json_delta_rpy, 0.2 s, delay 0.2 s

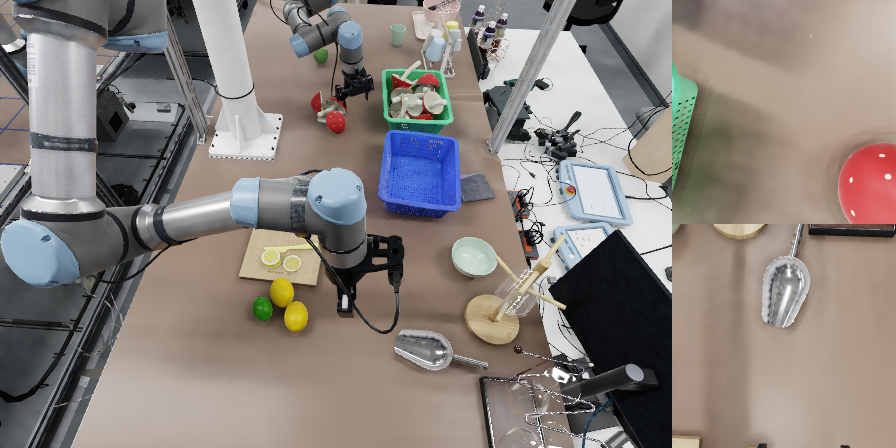R 434 -835 332, 10 -6 -99, -1 -100 5, 52. L 430 91 118, 11 18 -98, -93 -33 -16, 87. Camera 420 -1130 1011, -3 57 -82, 100 6 1

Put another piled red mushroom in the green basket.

{"left": {"position": {"x": -2.6, "y": -0.6, "z": 0.0}, "rotation": {"roll": 0.0, "pitch": 0.1, "yaw": -0.5}, "grip": 1.00}}
